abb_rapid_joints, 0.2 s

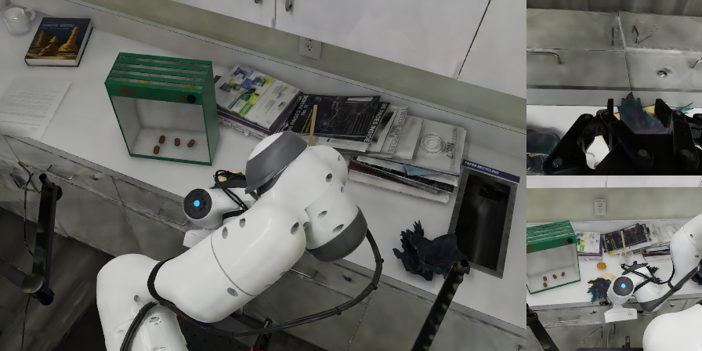R joints -39 56 41 -133 -139 145 112, 457 139 28, 42 5 -90, -11 99 0, 62. Camera -135 -285 1227, 52 28 -80, 47 -88 0
MoveAbsJ [-38.8,55.8,41.0,-133.3,-139.4,145.3,112.1], vmax, fine, tool0;
g_MoveTo 61.6;

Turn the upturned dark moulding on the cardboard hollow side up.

MoveAbsJ [-39.3,56.2,41.5,-133.6,-140.5,144.4,113.0], vmax, fine, tool0;
g_MoveTo 61.8;
